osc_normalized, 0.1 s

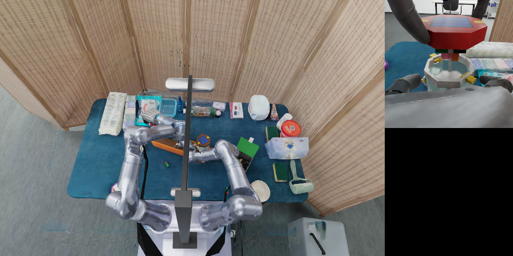R 499 154 178, -1 97 -26, 100 2 3, 87, tips -17 78 138, -22 154 133, -28 82 85, -45 82 78, -63 85 72. L 499 171 253, 19 -19 -96, 69 72 0, 73, tips -2 79 136, 12 145 149, 16 84 79, 34 89 74, 51 88 66. Camera -188 -7 1331, 52 -1 -85, 2 -100 3

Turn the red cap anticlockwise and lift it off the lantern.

[-0.008, -0.050, 0.033, 0.000, 0.003, 0.004, -0.80, 0.000, 0.000, 0.000, 0.000, 0.000, 0.000, 0.000, 0.000, 0.000, 0.000, 0.000, 0.000, 0.000, 0.000, 0.000, 0.049, 0.023, 0.011, -0.005, -0.049, -0.012, 0.47, 0.000, 0.000, 0.000, 0.000, 0.000, 0.000, 0.000, 0.000, 0.000, 0.000, 0.000, 0.000, 0.000, 0.000, 0.000]
